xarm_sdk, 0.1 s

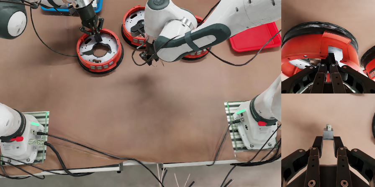R 258 -77 122, -3 2 -100, 52 -86 -3, 24. L 435 181 48, -44 -23 -87, 49 -87 -2, 0. Camera -249 8 1085, 34 -2 -94, -7 -100 0
right.set_servo_cartesian([258.3, -76.8, 122.4, -178.5, 0.8, 31.1])
right.set_gripper_position(245)
left.set_servo_cartesian([434.8, 181.2, 47.6, -178.6, 30.0, 30.3])
left.set_gripper_position(3)

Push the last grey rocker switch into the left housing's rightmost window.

right.set_servo_cartesian([243.0, -29.8, 121.2, -180.0, 1.1, 32.5])
right.set_gripper_position(0)
left.set_servo_cartesian([427.5, 185.7, 18.9, -179.1, 29.6, 30.2])
left.set_gripper_position(1)
